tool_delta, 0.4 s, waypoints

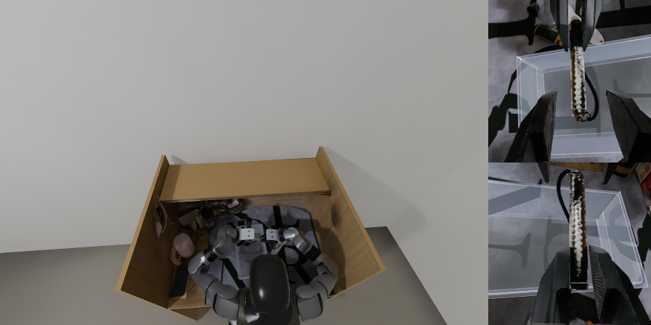R 76 961 376, -82 57 11, -2 -21 98, 13. L 16 935 367, 61 78 15, 0 19 -98, 41. Camera 1111, -1 72 69, 100 2 0

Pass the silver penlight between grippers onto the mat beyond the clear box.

R504506497498500499487 L504492495504501501499
